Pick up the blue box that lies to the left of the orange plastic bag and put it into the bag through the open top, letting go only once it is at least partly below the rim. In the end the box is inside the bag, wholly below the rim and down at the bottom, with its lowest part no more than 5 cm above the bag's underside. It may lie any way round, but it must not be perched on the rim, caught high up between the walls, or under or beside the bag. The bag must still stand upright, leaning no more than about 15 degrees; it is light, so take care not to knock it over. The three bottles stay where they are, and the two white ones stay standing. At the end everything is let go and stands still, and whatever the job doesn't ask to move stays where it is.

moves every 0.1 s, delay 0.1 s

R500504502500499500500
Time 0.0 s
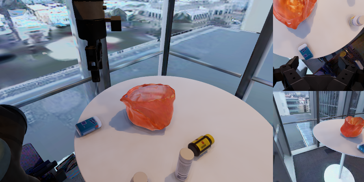C532 R470557359499600498512498401085

R501516508500496500500
R500534516500492500500
R496552523500488500500
R490566527500485501500
R482575528500482501500
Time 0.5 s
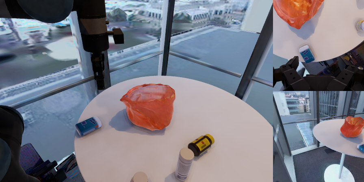C532 R470570365500600499522499402085

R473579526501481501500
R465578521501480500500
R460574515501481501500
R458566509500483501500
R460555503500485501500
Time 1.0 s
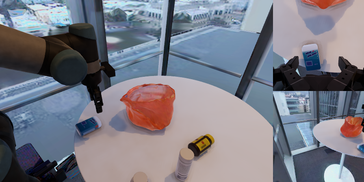C532 R457603375501600500549500413085

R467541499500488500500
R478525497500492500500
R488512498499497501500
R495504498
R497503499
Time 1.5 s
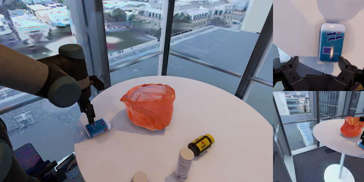C532 R447617376500600501560500420085

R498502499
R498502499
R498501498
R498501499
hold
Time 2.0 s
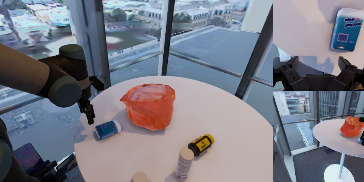C532 R446617376500600500560500420085

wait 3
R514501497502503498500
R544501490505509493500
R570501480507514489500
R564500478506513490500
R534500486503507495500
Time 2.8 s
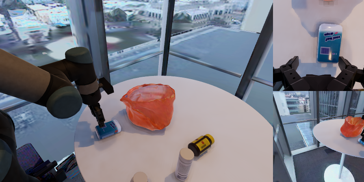C532 R462617371509599506551500414085

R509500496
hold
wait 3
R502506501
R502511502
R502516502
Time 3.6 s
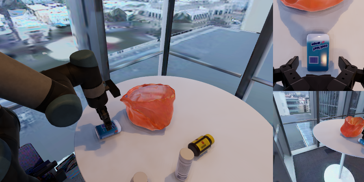C532 R468619369512599507548500412085

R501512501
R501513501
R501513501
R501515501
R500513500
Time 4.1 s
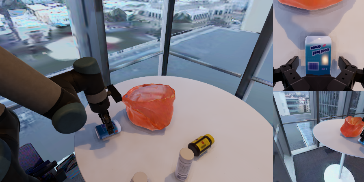C532 R469625370512599507548500412085

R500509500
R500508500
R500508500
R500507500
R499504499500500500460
